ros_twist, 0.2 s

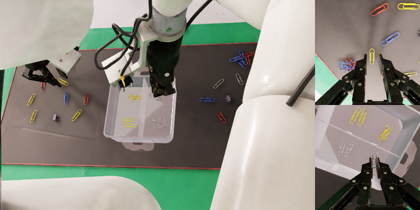R 425 -40 46, 1 24 -97, 91 40 10, 7. L 477 197 22, -1 0 -100, -87 49 1, 20. Camera 4 -205 865, 42 18 -89, 5 -98 -17

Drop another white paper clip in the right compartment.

right_twist: {linear: {x: 0.001, y: -0.001, z: -0.012}, angular: {x: 0.00, y: 0.00, z: 0.04}}
right_gripper: {position: 0.020}
left_twist: {linear: {x: -0.002, y: -0.001, z: -0.023}, angular: {x: 0.00, y: 0.00, z: 0.00}}
left_gripper: {position: 0.020}
